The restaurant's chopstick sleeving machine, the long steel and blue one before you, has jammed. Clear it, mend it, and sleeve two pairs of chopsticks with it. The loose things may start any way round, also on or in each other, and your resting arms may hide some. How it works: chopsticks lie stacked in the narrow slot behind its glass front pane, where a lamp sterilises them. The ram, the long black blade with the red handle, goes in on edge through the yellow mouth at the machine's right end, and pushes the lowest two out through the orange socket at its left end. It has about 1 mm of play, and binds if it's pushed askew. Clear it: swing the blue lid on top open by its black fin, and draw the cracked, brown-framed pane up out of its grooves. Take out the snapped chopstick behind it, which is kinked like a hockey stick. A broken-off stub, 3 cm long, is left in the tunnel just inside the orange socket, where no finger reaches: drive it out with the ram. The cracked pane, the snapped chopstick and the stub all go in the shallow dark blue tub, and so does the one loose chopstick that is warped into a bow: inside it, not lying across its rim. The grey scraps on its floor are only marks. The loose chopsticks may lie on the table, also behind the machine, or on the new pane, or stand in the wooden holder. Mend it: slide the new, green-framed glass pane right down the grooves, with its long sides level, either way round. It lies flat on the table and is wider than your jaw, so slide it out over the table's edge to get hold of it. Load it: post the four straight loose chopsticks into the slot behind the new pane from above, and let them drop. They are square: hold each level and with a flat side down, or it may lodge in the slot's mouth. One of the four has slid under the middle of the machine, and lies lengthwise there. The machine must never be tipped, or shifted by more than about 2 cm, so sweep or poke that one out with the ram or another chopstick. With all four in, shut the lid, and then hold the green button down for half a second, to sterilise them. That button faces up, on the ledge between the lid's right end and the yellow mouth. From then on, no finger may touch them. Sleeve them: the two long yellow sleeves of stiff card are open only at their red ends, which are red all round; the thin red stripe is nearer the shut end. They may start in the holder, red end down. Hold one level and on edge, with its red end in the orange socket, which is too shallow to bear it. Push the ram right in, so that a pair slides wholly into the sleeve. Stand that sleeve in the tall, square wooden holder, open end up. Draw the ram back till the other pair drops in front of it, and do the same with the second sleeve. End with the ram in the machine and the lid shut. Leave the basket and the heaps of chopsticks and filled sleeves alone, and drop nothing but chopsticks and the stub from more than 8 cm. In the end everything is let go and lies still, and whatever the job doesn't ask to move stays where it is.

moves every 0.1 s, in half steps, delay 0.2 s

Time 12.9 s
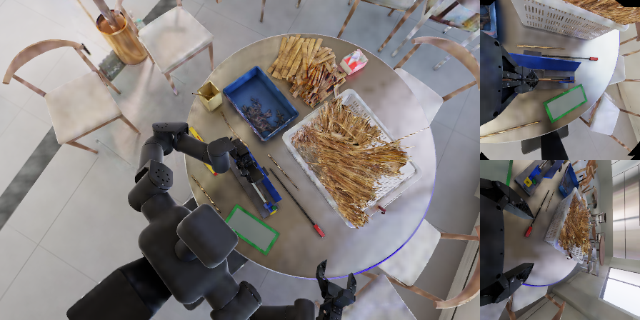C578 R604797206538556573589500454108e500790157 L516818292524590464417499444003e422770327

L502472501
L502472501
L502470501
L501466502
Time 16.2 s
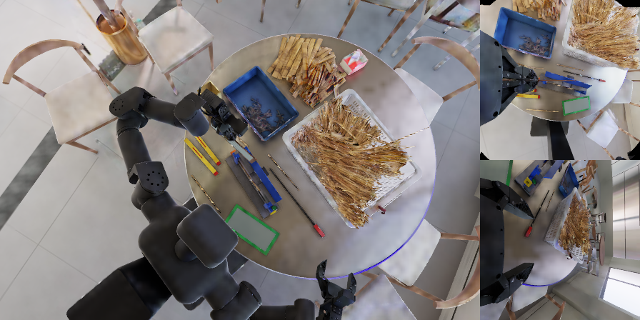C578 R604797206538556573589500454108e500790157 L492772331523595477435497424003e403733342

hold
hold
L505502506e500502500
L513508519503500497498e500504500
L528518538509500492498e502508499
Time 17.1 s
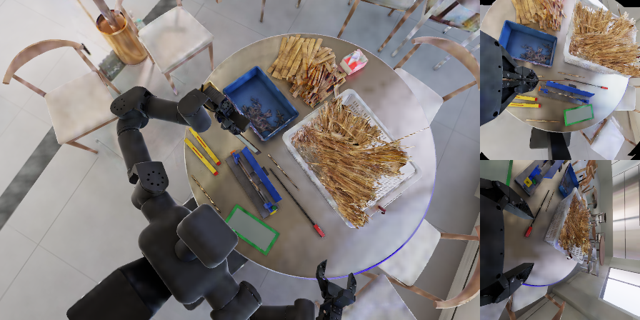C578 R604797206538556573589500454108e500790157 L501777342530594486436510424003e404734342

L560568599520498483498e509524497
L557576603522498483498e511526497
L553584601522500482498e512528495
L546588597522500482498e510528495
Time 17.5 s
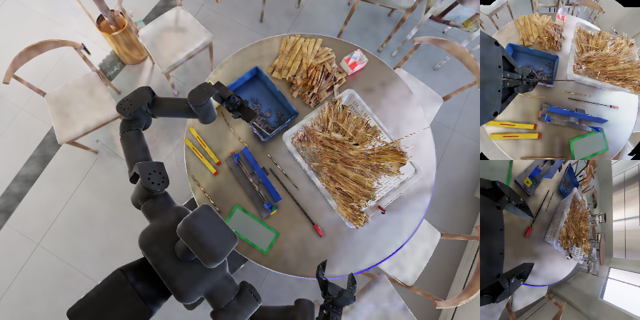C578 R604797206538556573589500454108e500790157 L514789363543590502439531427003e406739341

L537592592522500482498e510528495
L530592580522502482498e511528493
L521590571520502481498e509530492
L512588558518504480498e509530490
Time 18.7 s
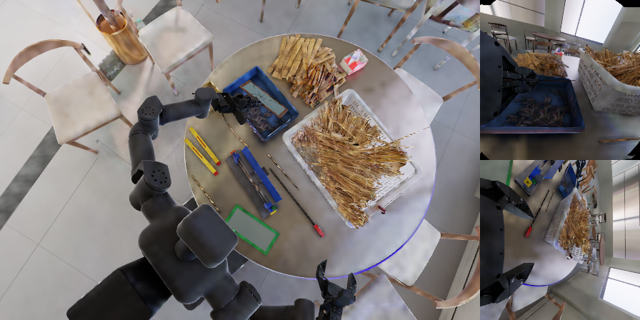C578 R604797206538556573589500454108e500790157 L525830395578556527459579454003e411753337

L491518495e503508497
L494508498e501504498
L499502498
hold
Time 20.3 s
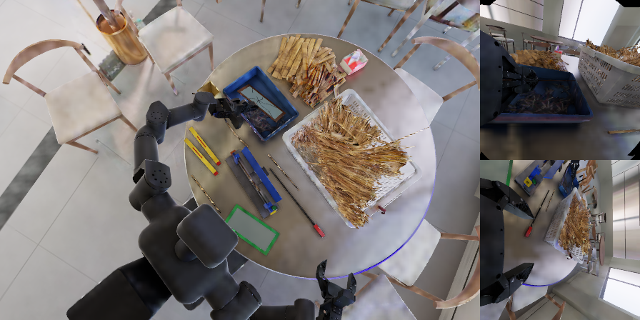C578 R604797206538556573589500454108e500790157 L523841395581553526461581455003e416759335

L500502500501500502536
L500502500499500502517
L498502499500500500506
L498500501
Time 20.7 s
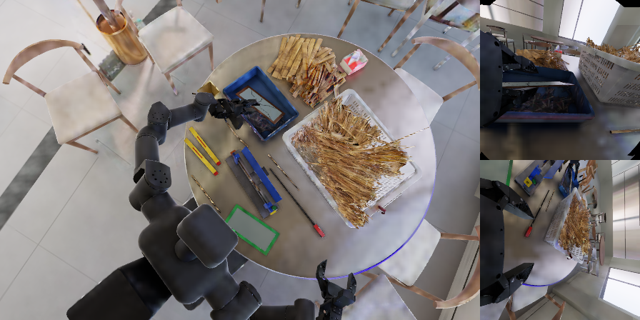C578 R604797206538556573589500454108e500790157 L523842394581553526461581455044e417760334

hold
hold
hold
L493494494
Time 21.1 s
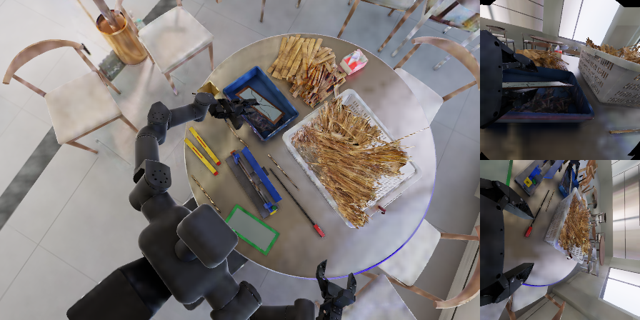C578 R604797206538556573589500454108e500790157 L523842395581553526462581455045e416760335

L488488486
L480470477500500500481
L476454470500500500481
L483458478500500500486
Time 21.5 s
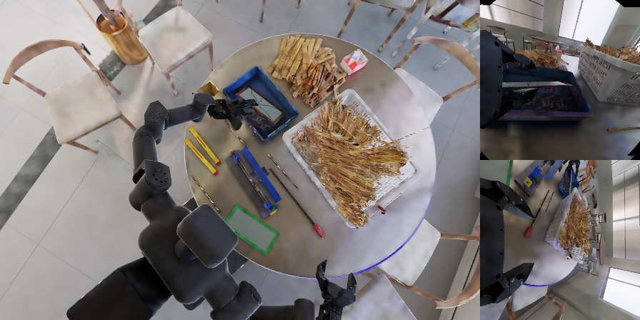C578 R604797206538556573589500454108e500790157 L521839392581553527461581455041e412757335

L492472483498502499495
L498486491
hold
hold
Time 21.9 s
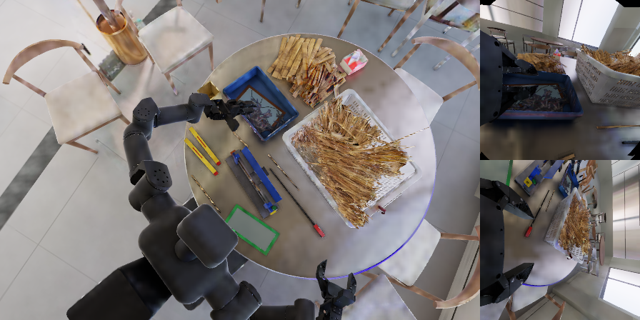C578 R604797206538556573589500454108e500790157 L519832390581553526462581456027e405752336

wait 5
L499504498e498502499
L497508489503500497500e495506494
L495514475505500491500e488512490
L489524459506500487500e484520485
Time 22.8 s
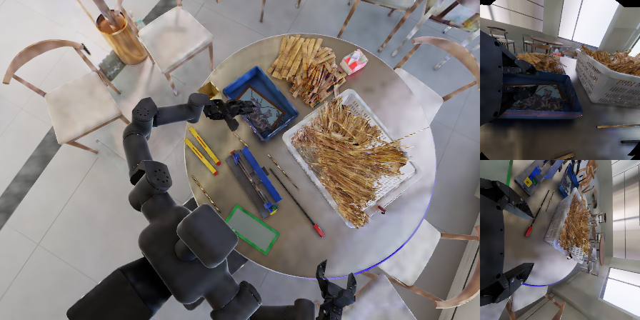C578 R604797206538556573589500454108e500790157 L518832389581552527463582456027e404753335

L482528447506502485500e477524479
L476528434506502481500e473528473
L467524428507500477500e468528468
L458522417507500477500e463528464
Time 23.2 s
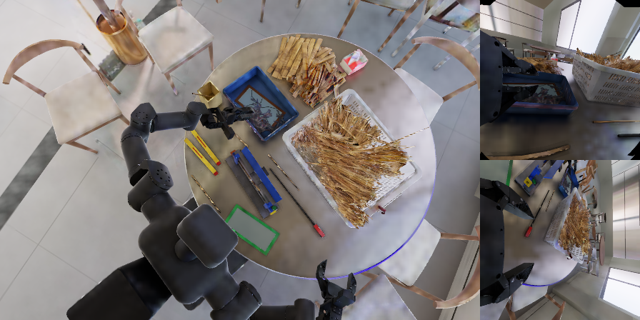C578 R604797206538556573589500454108e500790157 L515835380587539529473588461027e400757331

L448514409505500475500e459524461
L437506410506500473500e456520458
L431498409504500472500e454516457
L424488411504498472500e454510457
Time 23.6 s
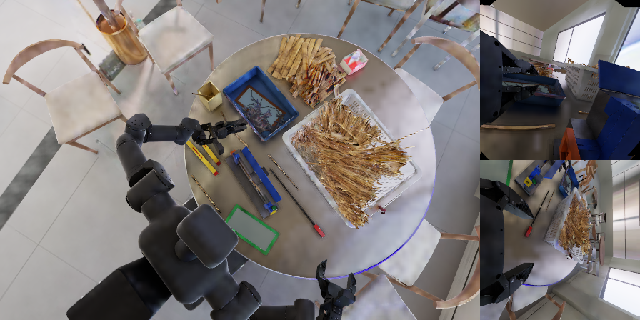C578 R604797206538556573589500454108e500790157 L506835364593518531492594468027e392761324

L421480414504496472500e454506457
L421476420502496473500e456502460
L425474430501496477500e461498463
L432474442501496482500e465494469
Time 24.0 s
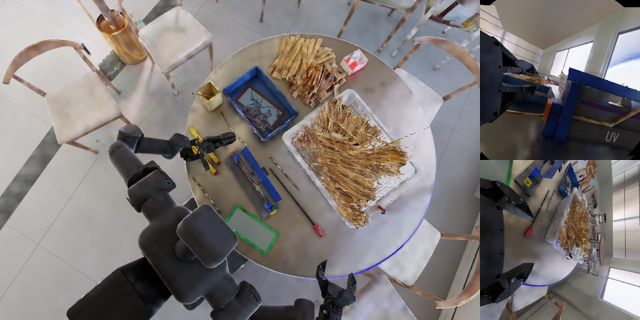C578 R604797206538556573589500454108e500790157 L490830347594496533514595472027e383762316

L441476451503498484500e473494473
L456480464502498488500e479496479
L475490478500498494500e487496488
L490496491e495500494
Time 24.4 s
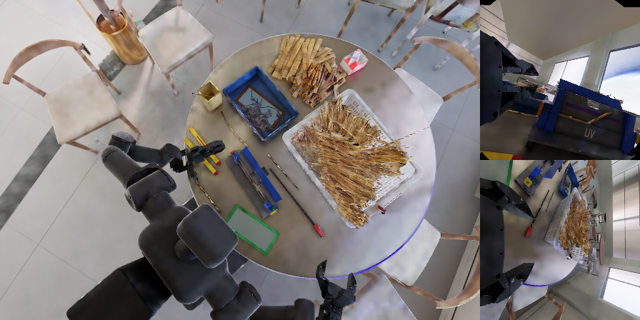C578 R604797206538556573589500454108e500790157 L478824337592484535526593474027e378761311

hold
hold
hold
hold
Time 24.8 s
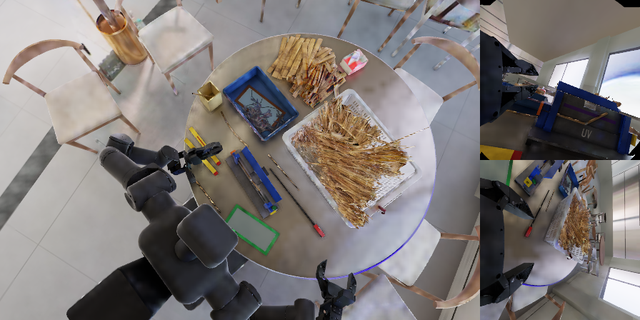C578 R604797206538556573589500454108e500790157 L477824336592484535527593474027e376762309

L506508485496498499500e502510492
L522528452490496497500e508534473
L550548409482492497500e519560449
L579556367474492496500e535578431
L605542335469496493500e551586421
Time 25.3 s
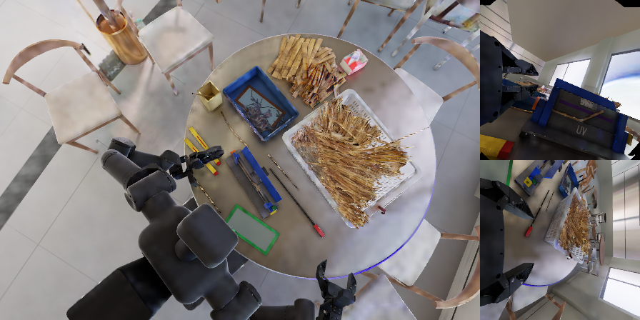C578 R604797206538556573589500454108e500790157 L481830327591485540528591469027e379768304

L624518322468500488500e564582419
L624494330472502488500e568570426
L604478360478504489500e561550443
L568478412487504494500e539528466
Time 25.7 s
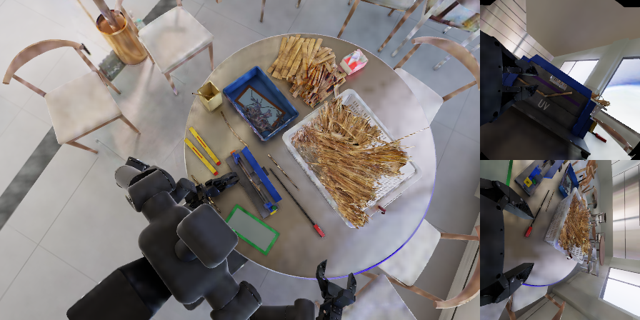C578 R604797206538556573589500454108e500790157 L504835292589489544534580451027e388782290

L529488465e516510488
L508496494
L502500501
hold
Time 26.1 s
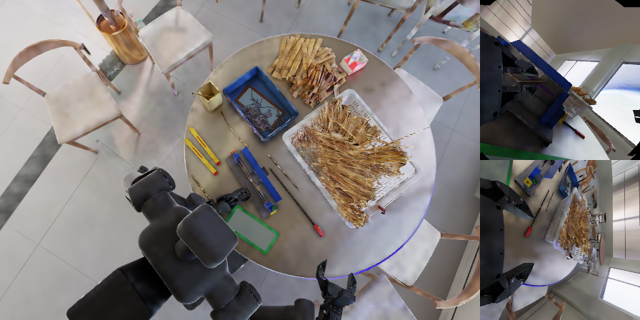C578 R604797206538556573589500454108e500790157 L512833281590489543535576446027e395787284

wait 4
L510502507
L521502513
L530500517
L534498519501502498500
L526498516
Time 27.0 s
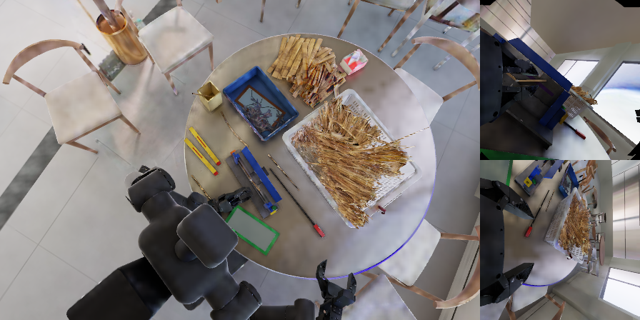C578 R604797206538556573589500454108e500790157 L516833283590490543535577446027e396788284

L519498514
L516500509
L514498508
L508498507498500499473
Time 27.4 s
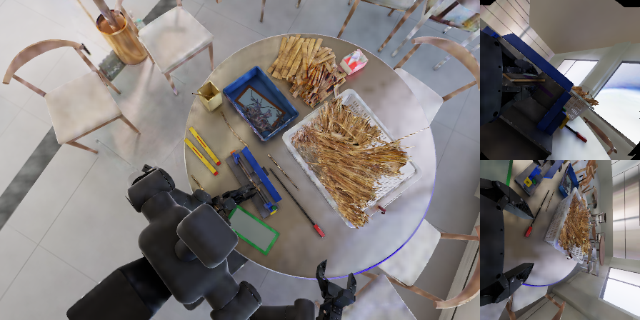C578 R604797206538556573589500454108e500790157 L520833285590489542535577446027e399789285

L503498503498500499473
L502498501500500500483
hold
hold
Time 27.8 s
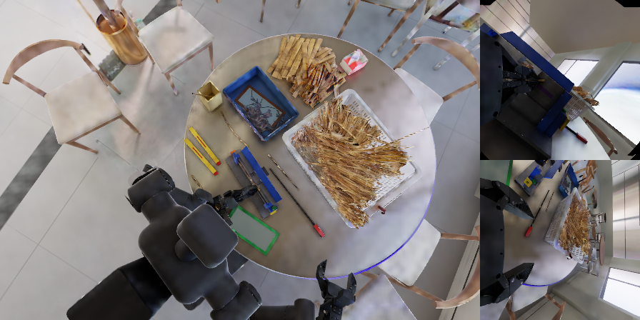C578 R604797206538556573589500454108e500790157 L521833286590489542534577446005e400789285

hold
L506498493
L510496486
L515496479
L515496477
L515496479
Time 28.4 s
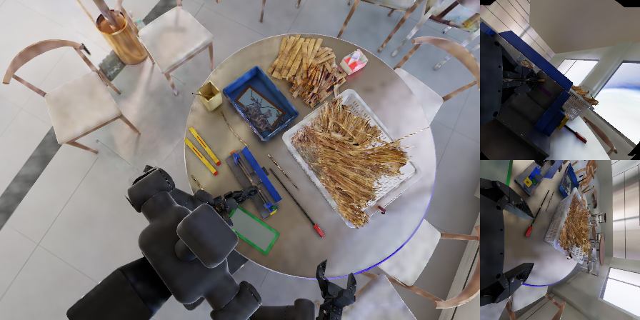C578 R604797206538556573589500454108e500790157 L522833284590489542534577446005e401790284

L512498481
L497496482
L484492483
L475494484
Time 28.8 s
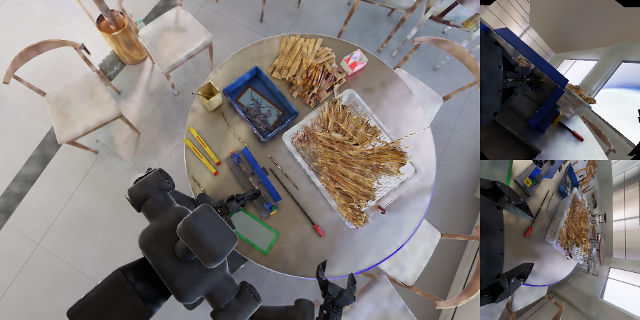C578 R604797206538556573589500454108e500790157 L524832280590489542535577446005e402791282

L483500489
L486500492
L486498492
L486498490
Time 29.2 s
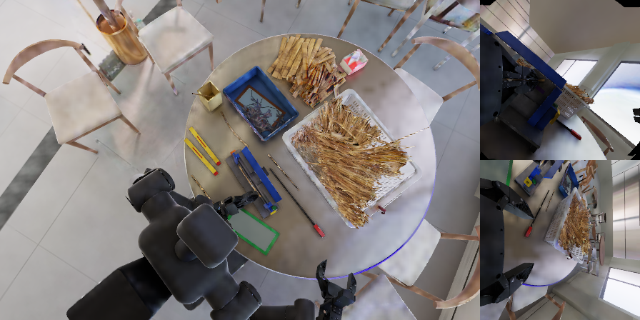C578 R604797206538556573589500454108e500790157 L522830278590489542535576446005e400790281

L488498490
L488498492
L486500492
L486500492
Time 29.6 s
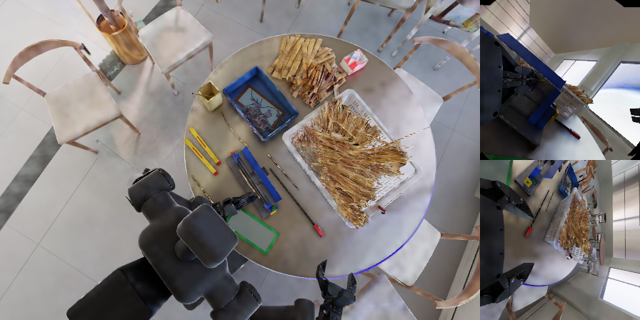C578 R604797206538556573589500454108e500790157 L520830277590489542535576446005e398789281

L490500493
L495502496
L496502499
L496502499
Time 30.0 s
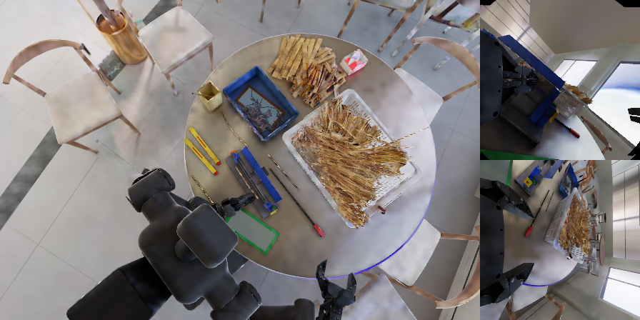C578 R604797206538556573589500454108e500790157 L518829276590489542535576446005e397789281

L496502499
L496502499
L497502497
hold
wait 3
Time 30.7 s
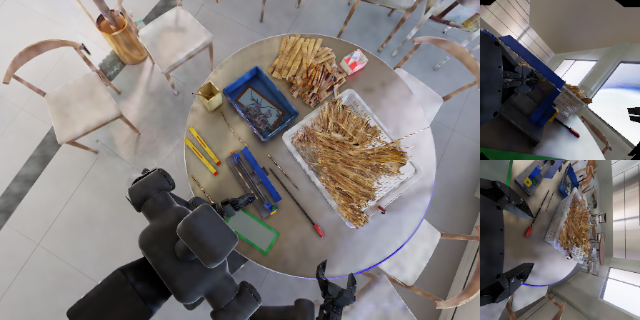C578 R604797206538556573589500454108e500790157 L518830276590489542535576446005e396788282

L487504515504498501496e490496505
L454508555513496506496e467482521
L414510606524494509496e438460546
L387498640536496513496e420438566
L380474650544500513496e416418577
L389450640547506512496e427404585
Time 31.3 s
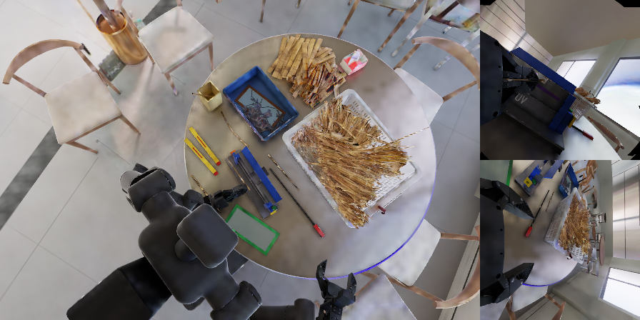C578 R604797206538556573589500454108e500790157 L503831294590487542531586460005e387780290

L413432616545514509496e443400585
L441426585540518506496e463406577
L467436555530518503496e480424559
L486458527516512501496e491452537
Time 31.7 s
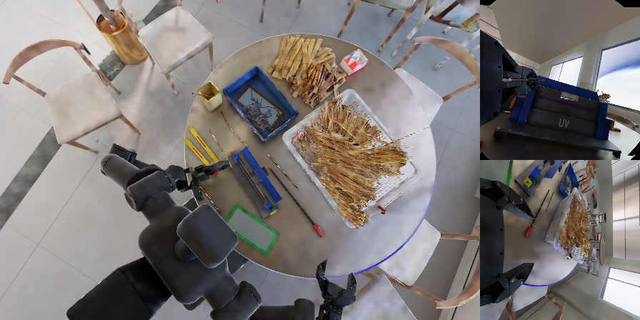C578 R604797206538556573589500454108e500790157 L484818319594481530523597489005e375764305

L495482511506506500496e496480513
L500496500
hold
hold
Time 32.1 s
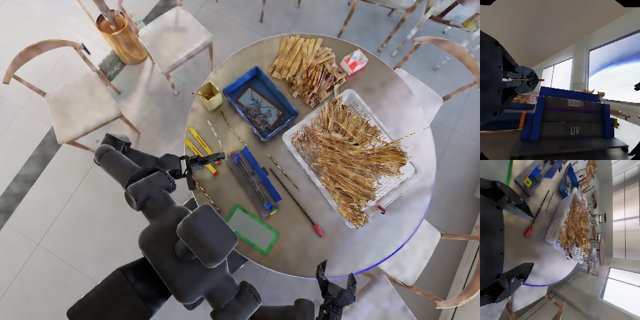C578 R604797206538556573589500454108e500790157 L482813322595480522522597495005e373756311

hold
L504504507499498502496e500502500
L512512529500492506496e504506499
L526522560502486509496e512516502
L540528589503480511496e520526502
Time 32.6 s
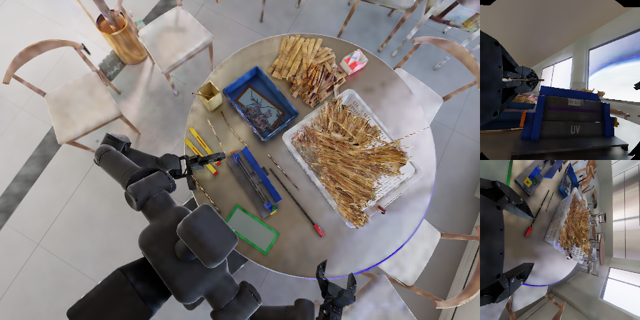C578 R604797206538556573589500454108e500790157 L483815324595483524519598495005e374757311

L549534615502474515496e528532504
L554536635499468518496e536536506
L557534653495464517496e545540509
L556530661489462516496e554542514
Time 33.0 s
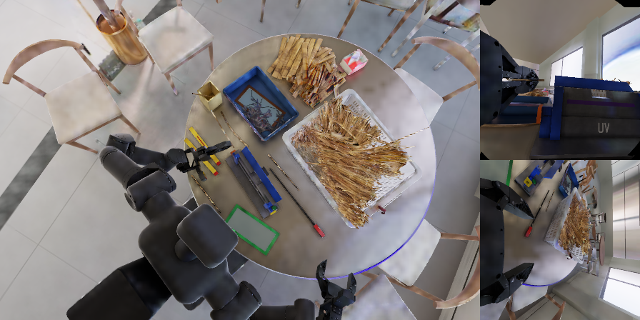C578 R604797206538556573589500454108e500790157 L491824346591495542507600497005e379762311

L556530663481462515496e564540517
L555524658475462513496e571536521
L555518646469462512496e578532525
L560512626464466508496e586526528
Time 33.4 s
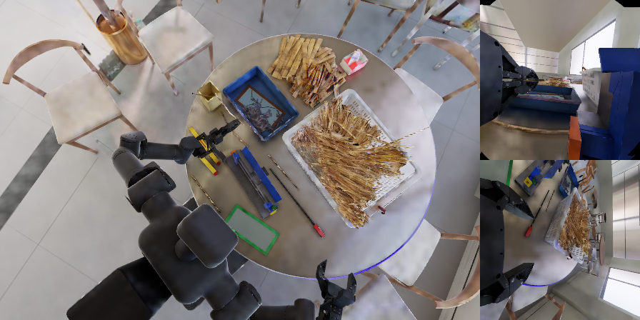C578 R604797206538556573589500454108e500790157 L501834378575516564495598481005e391770314

L568508600459472504496e590518529
L573500576456476501496e591510531
L580490553455480497496e591500531
L587482530456486495496e589494531
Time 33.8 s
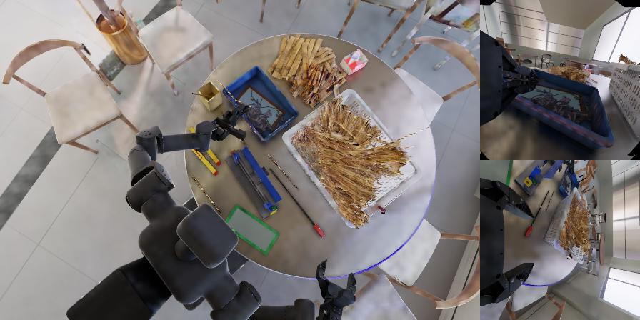C578 R604797206538556573589500454108e500790157 L512840399558543570496587450005e408774319

L589474510456492493496e584488527
L587466497461496492496e574482524
L578462490464498494496e565480521
L567462485471500493496e553482518
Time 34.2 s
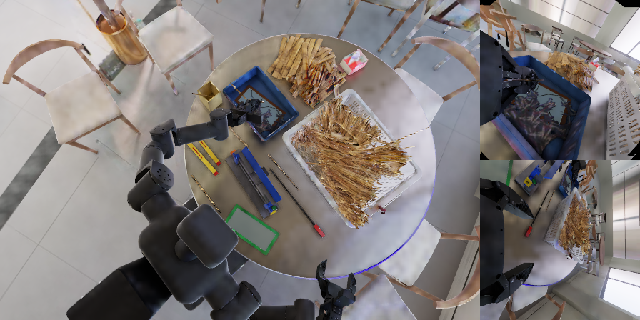C578 R604797206538556573589500454108e500790157 L528838401554563555502565424005e423773324

L552468486481500494496e538484511
L531478493488500497496e523490507
L514488496e510496503
L504494501
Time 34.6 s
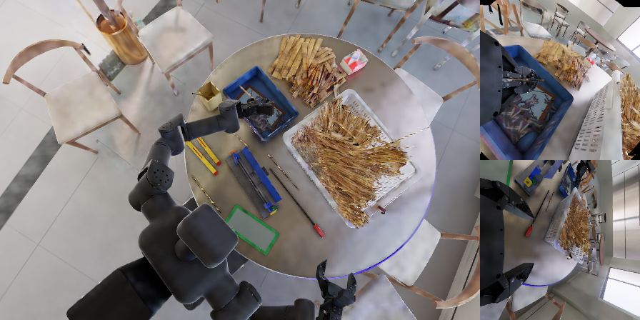C578 R604797206538556573589500454108e500790157 L538833397557569545504552415005e431770327

L504496501
L504496501
L504496499
L504496499
L504496499
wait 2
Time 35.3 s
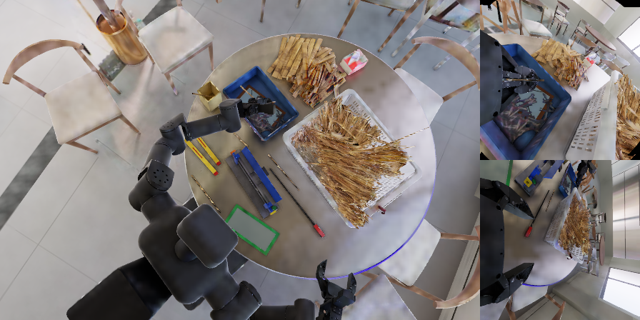C578 R604797206538556573589500454108e500790157 L539833398557569544504551414005e433770327

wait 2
L498506501498500501496e502500501
L492518506492502506496e513498500
L485536510485502510496e525496499
L478546510477502514496e535494500
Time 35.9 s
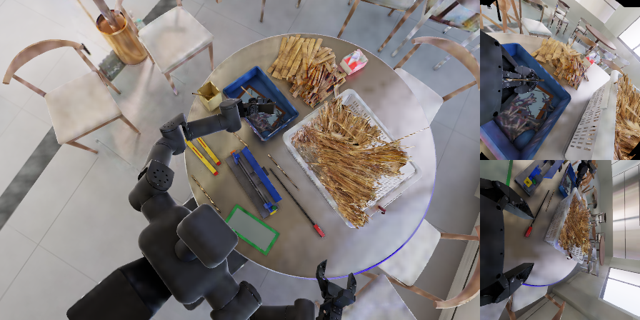C578 R604797206538556573589500454108e500790157 L538835397556572541502549413005e434770327

L472552502472502517496e542492498
L470550495472502517496e542490498
L469546485473502515496e538490499
L472536481476502512496e530492498
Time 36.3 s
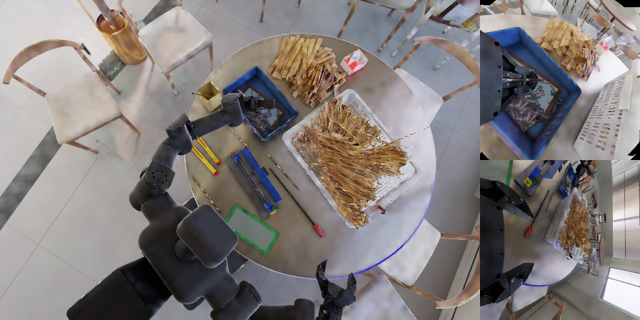C578 R604797206538556573589500454108e500790157 L533846396547585524495530405005e441769327

L483522489485500508496e519494499
L494508498e508496500
hold
hold
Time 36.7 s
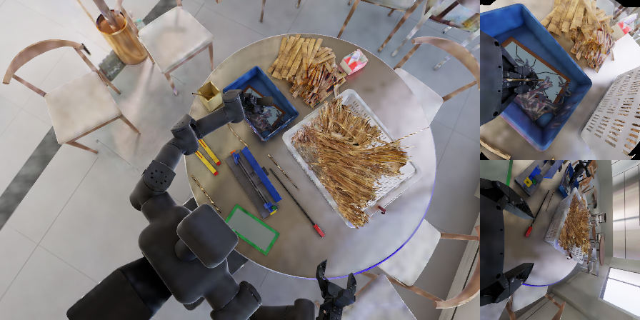C578 R604797206538556573589500454108e500790157 L530851394542589514493519402005e446767327

hold
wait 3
L498500499500500500526
L498500499500500500526
L500500500500500500521
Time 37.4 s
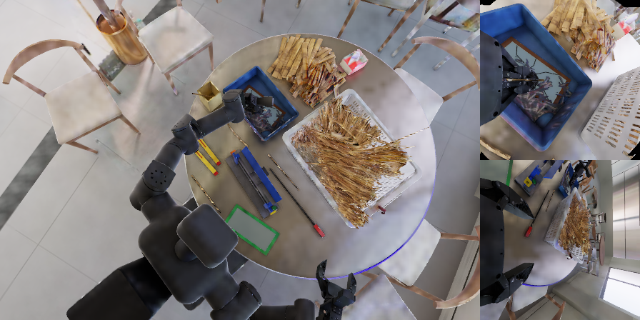C578 R604797206538556573589500454108e500790157 L529851394542590514493519402008e446767327

L498502501500500500508
hold
hold
hold
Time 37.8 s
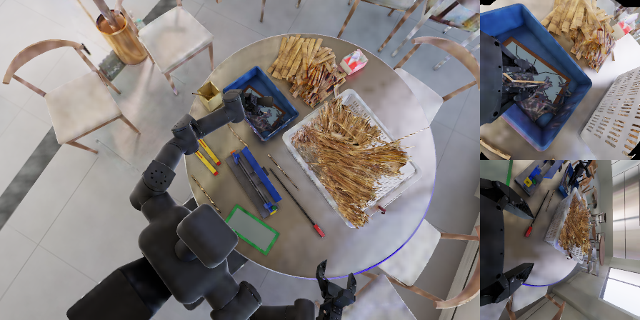C578 R604797206538556573589500454108e500790157 L530851393542590514493519402029e445767327

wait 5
L494492500502508501500e486502504
L476474495506530502500e453504511
L446456484510556507500e414504516
L412452466515572519500e390498517
L387460452518574530500e387488516
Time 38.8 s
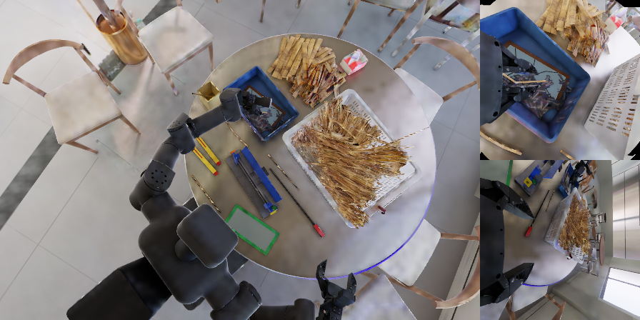C578 R604797206538556573589500454108e500790157 L525845392543590507470522407029e437767329

L388470448515566534500e405482511
L419484463509544526500e440486505
L467494486505518510500e475494501
L493500496
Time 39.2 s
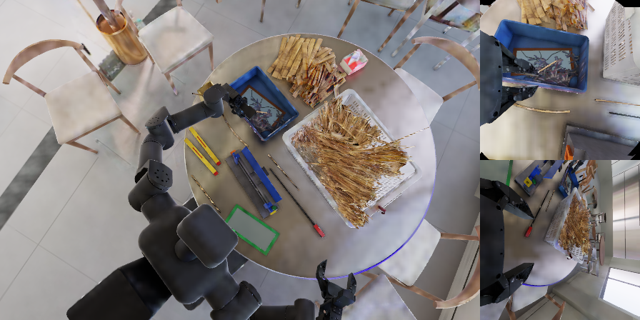C578 R604797206538556573589500454108e500790157 L504839383525597501429519432029e420765331

hold
hold
hold
L461526491500508515500e492502498
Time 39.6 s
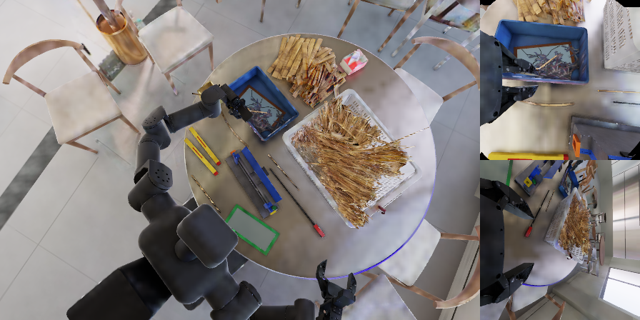C578 R604797206538556573589500454108e500790157 L503839382524597501427519434030e416765331

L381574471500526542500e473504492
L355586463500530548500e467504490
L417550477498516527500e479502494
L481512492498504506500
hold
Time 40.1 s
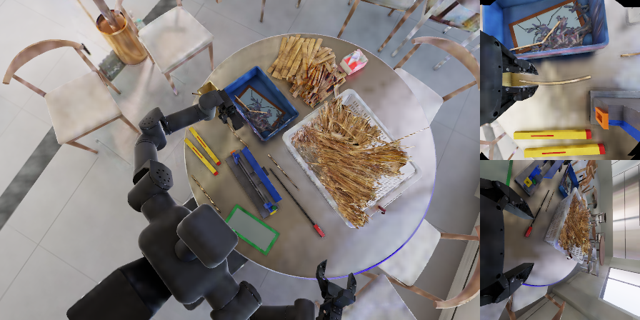C578 R604797206538556573589500454108e500790157 L482851377500600500416500446030e413765330

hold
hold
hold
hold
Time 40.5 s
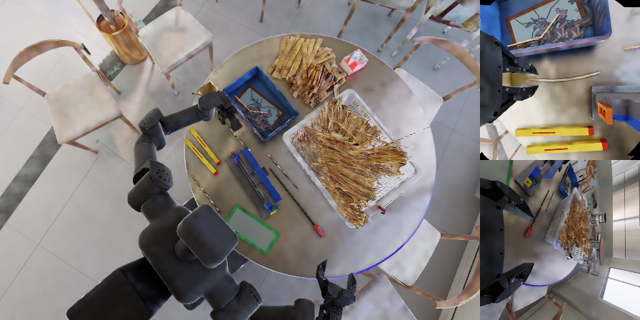C578 R604797206538556573589500454108e500790157 L482851377500600500415500447030e413765330

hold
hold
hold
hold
